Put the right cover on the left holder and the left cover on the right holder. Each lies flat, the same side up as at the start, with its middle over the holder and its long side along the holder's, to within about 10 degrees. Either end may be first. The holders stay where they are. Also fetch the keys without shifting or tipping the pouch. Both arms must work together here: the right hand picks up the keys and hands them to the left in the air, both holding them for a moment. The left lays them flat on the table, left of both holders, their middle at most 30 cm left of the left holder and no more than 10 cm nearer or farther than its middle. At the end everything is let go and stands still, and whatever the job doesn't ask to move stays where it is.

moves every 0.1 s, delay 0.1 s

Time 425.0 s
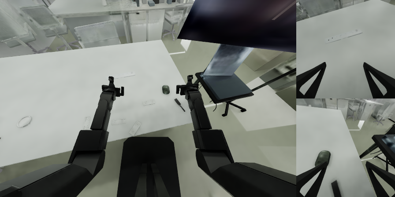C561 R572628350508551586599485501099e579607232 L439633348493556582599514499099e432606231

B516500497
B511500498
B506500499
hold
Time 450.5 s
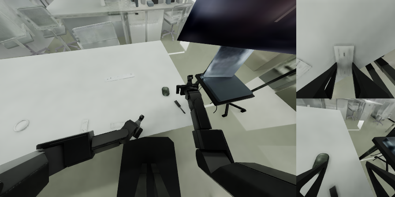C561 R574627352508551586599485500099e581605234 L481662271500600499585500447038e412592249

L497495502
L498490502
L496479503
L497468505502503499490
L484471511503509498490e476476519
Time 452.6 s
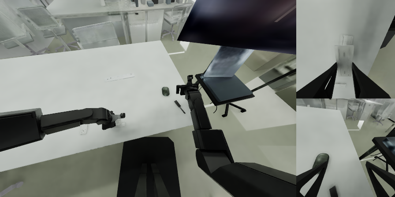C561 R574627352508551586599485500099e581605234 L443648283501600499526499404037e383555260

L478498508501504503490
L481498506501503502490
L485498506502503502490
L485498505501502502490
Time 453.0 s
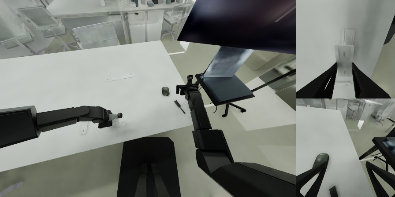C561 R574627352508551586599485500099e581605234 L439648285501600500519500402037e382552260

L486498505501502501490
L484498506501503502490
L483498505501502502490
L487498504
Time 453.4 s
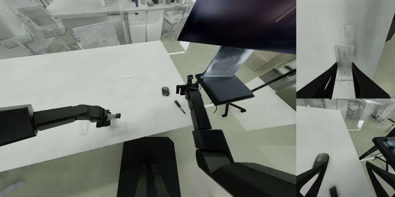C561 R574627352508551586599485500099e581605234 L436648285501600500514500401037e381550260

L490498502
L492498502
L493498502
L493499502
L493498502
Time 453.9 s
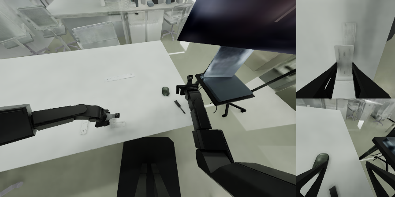C561 R574627352508551586599485500099e581605234 L435648286501600500514500401038e381550260

L495499502
L497499502
hold
hold
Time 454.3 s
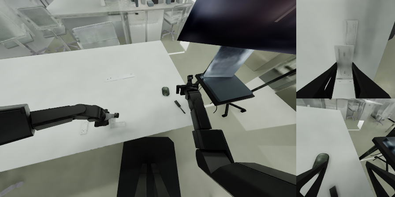C561 R574627352508551586599485500099e581605234 L434647286500600501514501401038e380549260

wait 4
L506504499
L513508498
L524515495
L533519491498500499490
L533519486497500498490
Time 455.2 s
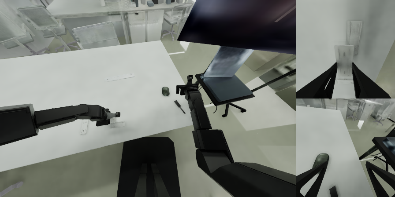C561 R574627352508551586599485500099e581605234 L436649288497600503516503401038e382551261

L523515487497500498490
L515514490
L514515491
L515514490
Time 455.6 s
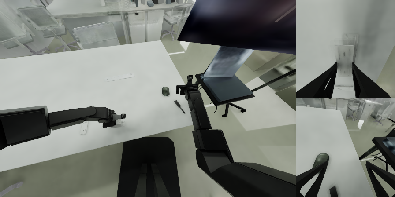C561 R574627352508551586599485500099e581605234 L442654287498600502517502401038e386557263

L513513489
L512511491
L511510491
L510511491
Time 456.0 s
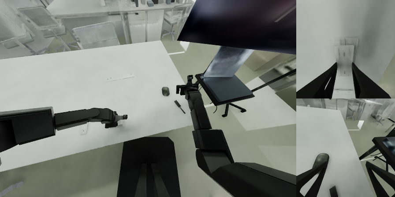C561 R574627352508551586599485500099e581605234 L444657286497600502516502401038e388560264

L508512491
L508511491
L509508490
L509505491
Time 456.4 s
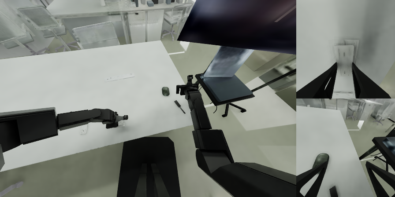C561 R574627352508551586599485500099e581605234 L444659286497600501517502401038e389561265

L508504491
L509504491
L509504491
L507503493
L504501497
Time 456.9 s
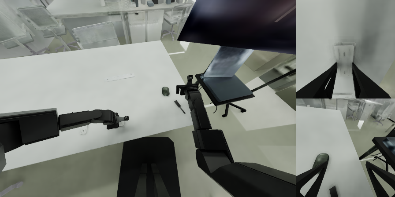C561 R574627352508551586599485500099e581605234 L446660285498600500516501401038e390562264

L502500499
L502500499
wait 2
R500502499497499500460 L501500499500500500522
R499503497495499499460 L501500500500500500522
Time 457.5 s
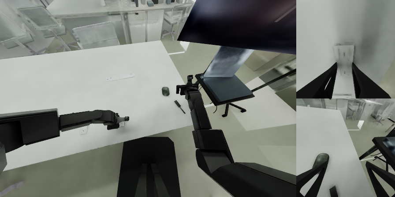C561 R574627352508552585599485501092e581605234 L446660284498600500516500401040e390563264

R497504496490497499468 L501495500500500499515
R495505493486495498488 L501489500
R496502495486494497500 L499477502501499499500
R496500497485494497500 L499467505502498499500
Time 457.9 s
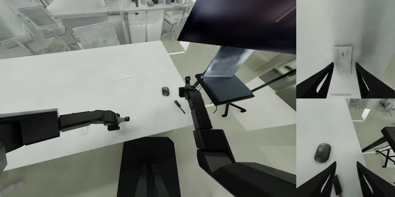C561 R572633347505568573598484508052e582605235 L448659283499600499516499401057e389562264

R495500498485494498500 L495468514504492498500
R495502497485495498500 L497470524507487495500
R497505496484495497500 L497476526508485495500
R496508494483494498500 L495480523508483494500
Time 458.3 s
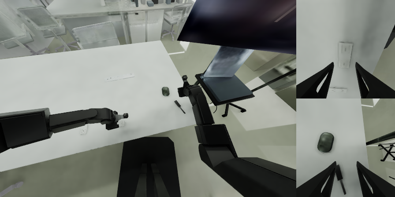C561 R570635343502584554597485520052e585603241 L448650286503600503528502404057e386558261

R497509494483494497500 L495483520507482494500
R498509495483495497500 L494484515506482495500
R497509495482495497500 L495484517507483494500
R497509494482495497500 L496483517506483494500
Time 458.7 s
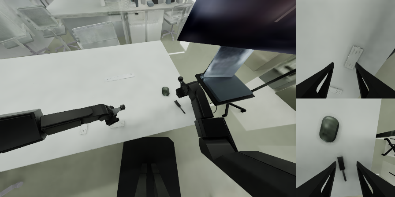C561 R568639339502595530594488531052e586601248 L448645294509599514553507415057e383557258

R496509494482495498500 L494484518506482495500
R496510493482495498500 L496483519507483494500e495502485
R496510494483495498500 L495483517507483494500e496503485
R500510494484494496500 L496484517506482493500
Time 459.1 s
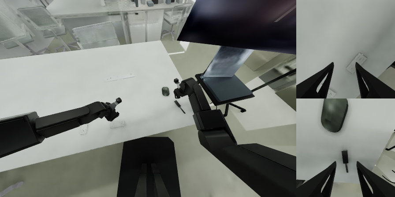C561 R562643335499600504592500540052e588597257 L447640300512596525573508433057e382558253

R522507496488493488500 L498483518506483494500
R507505497491497496500e515474526 L498482520507483494500
R500504498496498497500 L501483517507484493500
R503501501499499497500 L503485515506487494500
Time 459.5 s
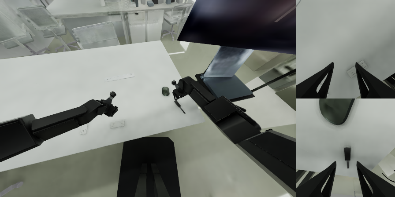C561 R564646332505599488589501545052e601583270 L444635307511593536589507455057e381559250

R503499503 L505489511504491495500
R502499503e508487510 L503489511504492496500
R502498504e510484512 L502490509504492496500
R509496505501498497500 L502490509504493496500
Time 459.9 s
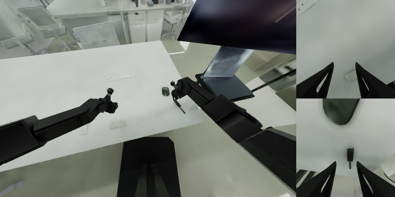C561 R563647332505599487589502546052e602582272 L444632311510590543595504469057e382562249

R503498502 L503491508503494496500
L502492507503495497500
Re508485510 L502492507502495497500
Re509482513 L501492507502495497500
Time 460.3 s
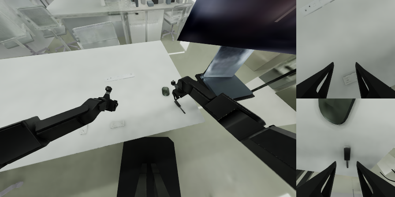C561 R564646332505599487589501546052e603579274 L444631313509588546597502477057e383564248

R506498502501498497500 L502492507503497498500
L502494503
R496500499 L502496501
R497501498 L501495502
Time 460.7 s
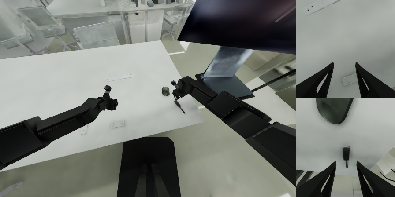C561 R565646333507599488589499546052e605576276 L444630314509587548598501481057e384565248

R498501499 L501495502
L501495503
R502499501 L500496502
R502499500 L500498501
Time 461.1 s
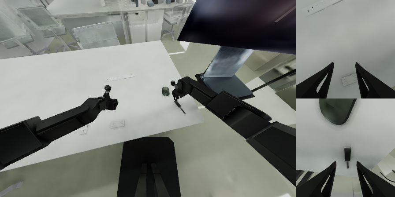C561 R564646333506599488589500547052e605576276 L444629315509587548598500481057e384565248

hold
hold
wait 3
R499507501
R500515501
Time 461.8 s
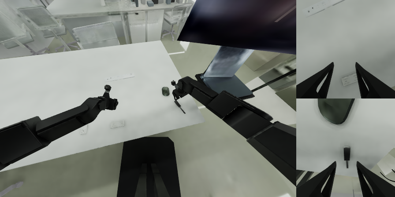C561 R565646333506599489589500546052e605575276 L445629315509587549598500481057e384565248

R502521500
R500523499e492498509
R497521498e492497510
R502515500
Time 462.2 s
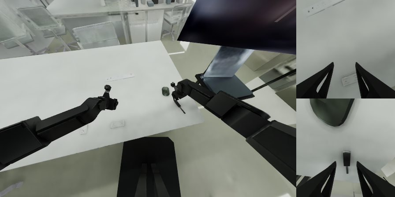C561 R565653333505599489589501546052e604575278 L445629315509587549598500481057e384565248

R501512501
R499511500
R498510500
R498510500
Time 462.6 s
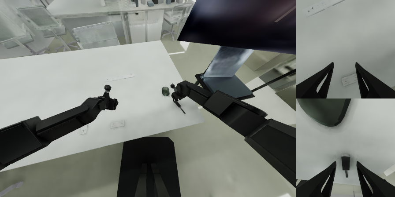C561 R566657333506599488589500546052e602575280 L445629315509587549598500481057e384565248

R499510500e494497508
R499510500e494496508
R501505500
R501503500
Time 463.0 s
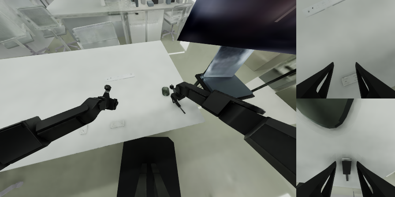C561 R565660333506599488589500546052e601574281 L445629315509587549598500481057e384565248

R498503499
R499502499
R499502499
R499502499
R498502499
R499502500
hold
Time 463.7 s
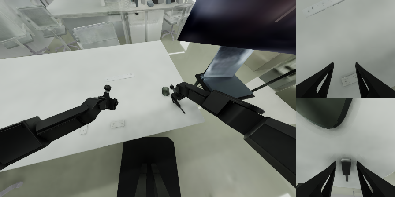C561 R565660333506599488589500546052e601574282 L445629315509587549598500481057e384565248

hold
hold
hold
R500501500500499500460 L500500500500500500495
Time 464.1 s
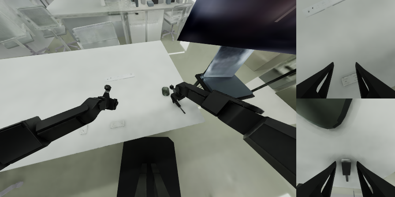C561 R565660333506599488589500546052e600575282 L445629315509587549598500481057e384565248

R500502500500499500460 L500500500500500500495
R500501500500500500473
R499500500500500500487
R499500500500500500487
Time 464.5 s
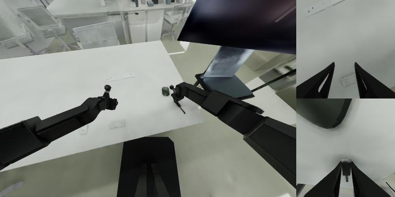C561 R565661333506599488589500546023e600575282 L445629315509587549598500481053e384565248

R499500500500500500487
R499497500
R499493500
R499484500500500501490
R498476501501501503490
R498471502504505506490 L502499500500499498500
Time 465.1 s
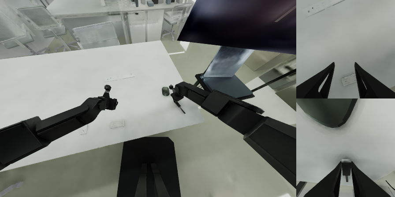C561 R564658332506599487588500547023e601574281 L445629315509587549598500481053e384565248

R499468502505509508490e525488491 L504499500500498497500
R495469499506510511490e526489487 L509499500501497494500
R494471498507510511490 L515499500502496491500
R490470497507512513490 L520499499502494489500
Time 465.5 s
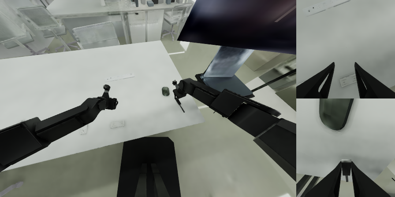C561 R562647334494600494594508534023e609571278 L446629315512585551599495485053e384566246

R490472494507512514490 L522498499502493487500
R491473493506512514490 L523497499502493486500
R493472495506512513490 L521497499503493487500
R490475496507512513490 L521497499503493487500
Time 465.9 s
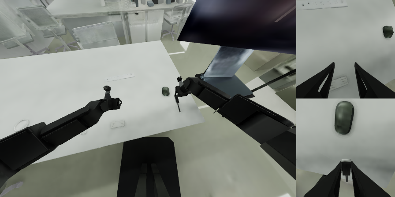C561 R558637333475597505596523517023e615573270 L453628315521580556597478495053e387572242

R488479495507512513490 L521498498502493487500
R487484492506512513490 L521498500502493487500
R487485493506513513490 L521498500502493486500
R486485493506513513490 L521497500503493487500
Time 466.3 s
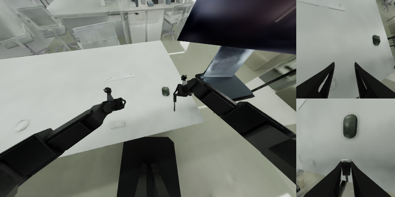C561 R554630332462590520592539502023e616577261 L460627315529574561592461504053e392579236

R483484493506512513490 L520498499502493487500
R479484493506511514490 L522497499502493486500
R480485493507512514490 L520497500503493487500
R483489493507513514490 L520498499503493487500
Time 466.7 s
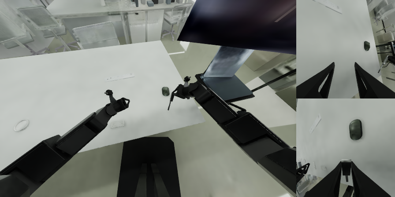C561 R548625331453580537583554489023e614584251 L468626315535565568582445511053e399587229

R482492492506512514490 L519500499502493487500e525519479
R483495492505512514490 L519501499501493487500
R484495493506513514490 L517503500501492487500
R485497493506513513490 L516504500501492487500
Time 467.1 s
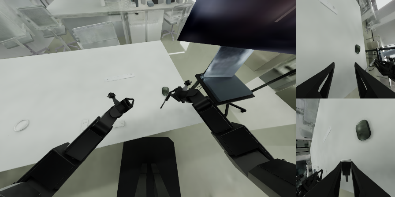C561 R542624330448568551571568481023e607592241 L475624315539555574571431514053e407593223

R484497492505513514490 L515505499501492488500
R485497493505513514490 L517506498501492488500
R486497493505513513490 L517506499500492487500
R486498493505513513490 L517506499500493487500
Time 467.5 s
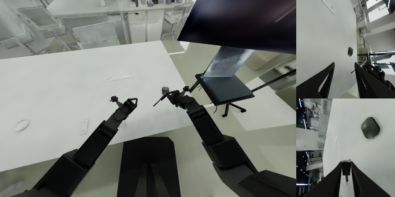C561 R535623328448551568551583476023e594601228 L483622315540543581553417518053e417598215

R487498493506513514490 L517505500501493488500
R488501493505513513490 L517507499500492488500
R490506492503514513490 L518507498500492487500
R489506493503514513490 L518507498500493487500
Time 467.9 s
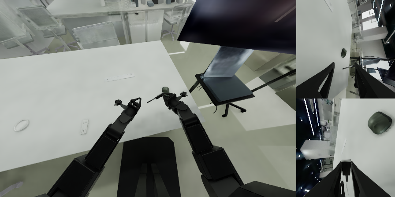C561 R528621327454534582530593479023e581605217 L490621315538532587534408519053e428602210

R489507492503514513490 L517508498500493488500
R495507494501508508490 L510508499499495494500e522504492
R497509494499506506490 L511509499498496494500e521503493
R499503497502508506490 L510505500500495493500
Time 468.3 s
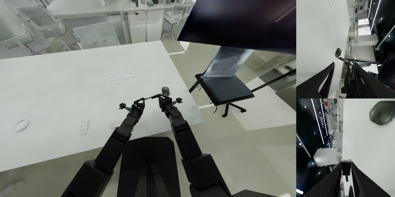C561 R523621325462523590512597481023e568607210 L495620314535524590519404519053e437604206

R496505495501508507490 L512507499499496492500
R496507494499504505490e500499496 L509508498499498495500
R502506495499503502490e510499499 L506508499499498497500
R501503496501501500490 L507506499499497496500
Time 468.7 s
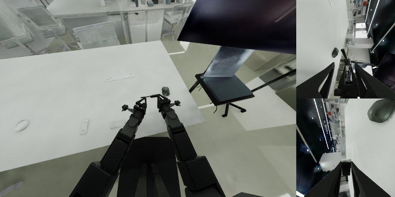C561 R521622325469518594502598482023e564607208 L499620314532520592510402518053e443605204

R500502497501502502490 L510505499499497494500
R499503497 L509506499499498495500
R500504496e509499501 L507508499499498497500
R500503496e511499501 L506507499499498497500
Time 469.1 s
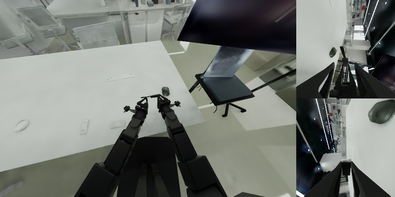C561 R522622325471516595501599484023e565607208 L501620314530517594503401516053e446605204

R500502497 L506507498498499497500
R505502499 L504506499
R504501500 L502506499e497500503
R503501500 L502506500e497500503
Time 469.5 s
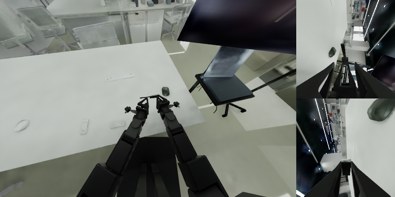C561 R520622324471516594500599483023e566607209 L501620314529516594500401517053e448606203

R502500500 L504505500
L504504500
L504502500
L503500500
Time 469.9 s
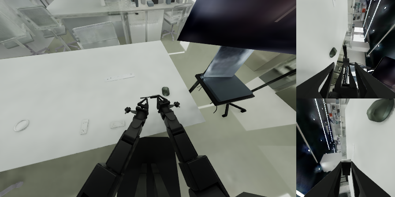C561 R521622324471516594501599483023e567607209 L502621314528517594500402518053e447606203

hold
hold
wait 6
L504501505
L509502510
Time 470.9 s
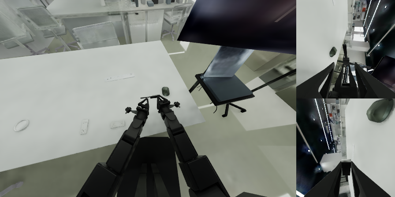C561 R521622324471516594501599483023e567607209 L502622314529517594500402518053e448606204

L513502513
L514502512
L515501510500499499500e507503515
L513501508e503503515
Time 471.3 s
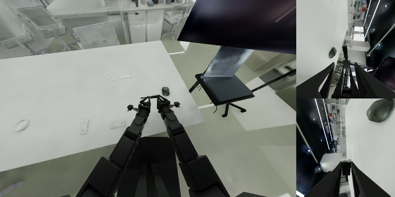C561 R521622324471516594501599483023e567607209 L505623319528517594501402518053e449607209

L511501506
L507501505
L507502505
L508501505
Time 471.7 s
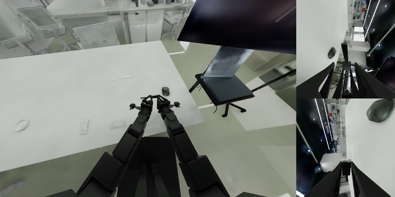C561 R521622324471516594501599483023e567607209 L508624321528517594501402518053e449608213

L510499506e501501512
L509498504e499501511
L506497502
hold
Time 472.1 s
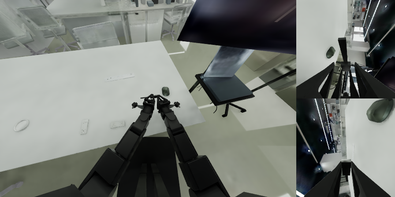C561 R521622324471516594501599483023e567607209 L511623323528517594500402517053e450608217

L499502499
L499502498
L499502499
L499502499
L500502499
L500501499
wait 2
L500500499501500500460
L500500499501500500460
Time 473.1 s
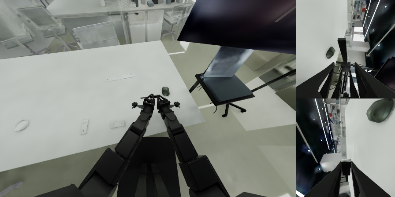C561 R521622324471516594501599483023e567607209 L511623324528516595499401517045e450608217

L500502499500500501473
L500502499500500501488
L500502499500500501488
L500502499500500500488
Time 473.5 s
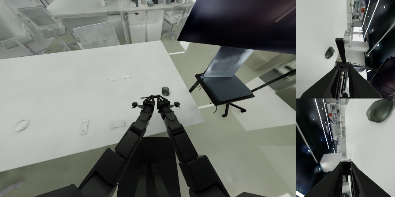C561 R521623324471517594501599483023e567607209 L511623324528515595499401516023e450608217

hold
L500502499
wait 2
R500499500500500500533
R500499500500500500533
R500499500500500500524
R500499500500500500505 L500497501
